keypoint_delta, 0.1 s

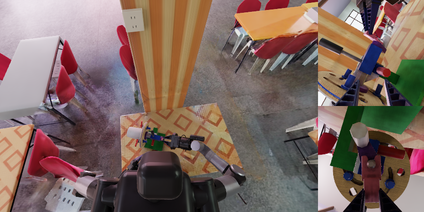R 13 1126 314, -80 51 32, -21 26 -94, 19. L -131 1152 191, 70 -6 71, 41 85 -33, 35. Camera 1314, -2 88 48, 100 2 0

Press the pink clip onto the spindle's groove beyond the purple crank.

R500500500496505481504494518 L500500500502504499498496502
